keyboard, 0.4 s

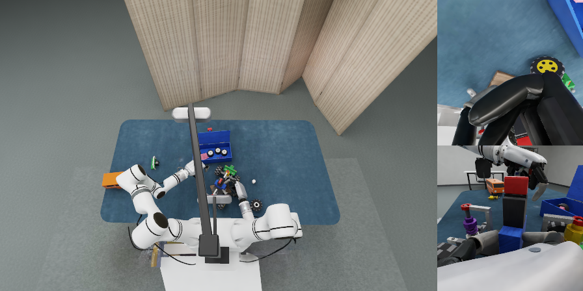R 20 1205 376, -95 14 27, 27 -1 96, 31, tips -1 93 126, -16 120 152, -14 79 81, -30 80 71, -46 83 61. L -105 1190 453, 47 87 -17, 64 -21 74, 32, tips 0 89 125, 20 120 148, 18 80 81, 34 81 71, 54 79 71. Camera 1288, -1 88 48, 100 1 0

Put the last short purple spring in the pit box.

R> x31 L> d8 r5 s53 k7 q10 l11 z6
